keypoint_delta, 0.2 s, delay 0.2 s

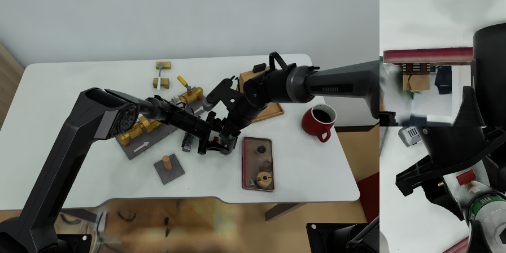R 94 572 316, -17 97 15, 65 0 76, 39. L 91 677 318, 85 47 -24, 27 0 96, 50. Camera 728, -3 87 48, 100 3 0

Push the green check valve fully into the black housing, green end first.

R501516500526501528475501468 L500501499488502460510502539
